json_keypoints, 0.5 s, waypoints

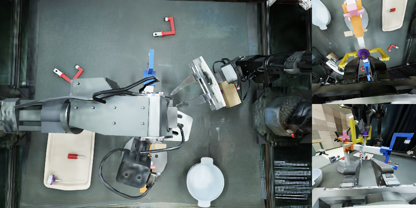R 47 -87 156, -45 89 11, 89 45 4, 27. L 2 -8 247, -2 4 -100, 24 97 3, 23. Camera -3 -2 699, 7 -5 -100, 0 -100 5
{"right": {"points": [101.3, -193.6, 142.7, 26.1, -97.9, 154.9, 67.9, -76.8, 156.6]}, "left": {"points": [4.9, -12.4, 367.3, 7.4, 13.4, 248.2, -3.2, -28.6, 246.7]}}

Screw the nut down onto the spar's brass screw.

{"right": {"points": [101.2, -193.6, 142.5, 25.7, -98.2, 154.7, 68.1, -76.7, 156.4]}, "left": {"points": [5.1, -8.4, 374.6, 5.1, 5.1, 254.9, -0.2, -14.1, 254.4]}}
